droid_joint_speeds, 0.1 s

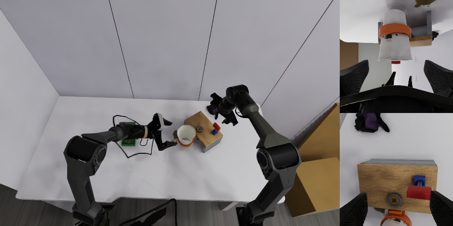R joints 13 100 -89 -3 68 71, 397 -216 209, 23 4 -97, -82 -53 -21, 69. L joints -22 108 -55 85 -49 -44, 331 1 155, 18 -87 -46, 98 19 2, 99. Camera -116 30 977, 56 -2 -83, -2 -100 1

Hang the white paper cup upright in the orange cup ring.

done
